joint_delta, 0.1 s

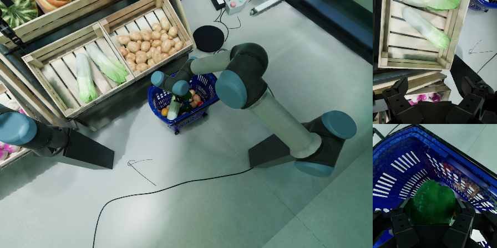R joints -125 -23 70 -116 -113 168, 349 -33 403, 12 -50 -86, -93 25 -27, 65. L joints -204 -116 117 -88 -89 19, 324 610 900, -3 3 -100, -67 -74 0, 85. Camera -221 -29 1475, 33 -1 -94, -1 -100 0

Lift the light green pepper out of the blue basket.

R542474511464451445460
